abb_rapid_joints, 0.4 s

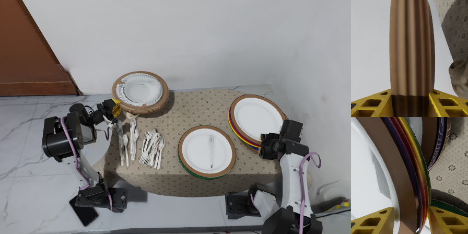R joints -17 54 41 -50 -12 77, 225 -344 138, 49 6 -87, -87 5 -49, 33. L joints 20 104 30 63 66 99, 381 288 138, 69 -72 -8, -7 4 -100, 29. Camera -159 19 965, 51 1 -86, 5 -100 2
T_ROB_R: MoveAbsJ [-17.3,54.0,41.2,-49.9,-12.1,77.5], vmax, fine, tool0;
T_ROB_R: g_MoveTo 32.8;
T_ROB_L: MoveAbsJ [19.7,104.2,30.3,62.7,65.6,99.2], vmax, fine, tool0;
T_ROB_L: g_MoveTo 29.3;

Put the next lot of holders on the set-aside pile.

T_ROB_R: MoveAbsJ [-21.7,57.8,40.1,-43.6,-9.5,81.3], vmax, fine, tool0;
T_ROB_R: g_MoveTo 0.0;
T_ROB_L: g_MoveTo 0.0;
